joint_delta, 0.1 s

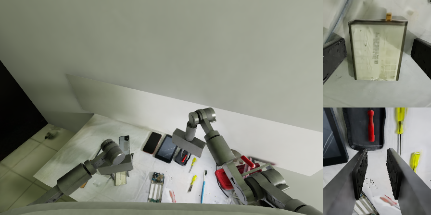R joints 141 -100 -107 -50 7 101 53, 507 -136 103, 0 0 -100, -55 -84 0, 22. L joints -101 -92 135 -86 -7 95 -58, 428 230 12, 1 0 -100, 21 -98 1, 77. Torso joints 57. Base. Camera 59 -2 904, 73 1 -69, 2 -100 1

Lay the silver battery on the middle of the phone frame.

R500500500500500500500499 L501500500498503502501460
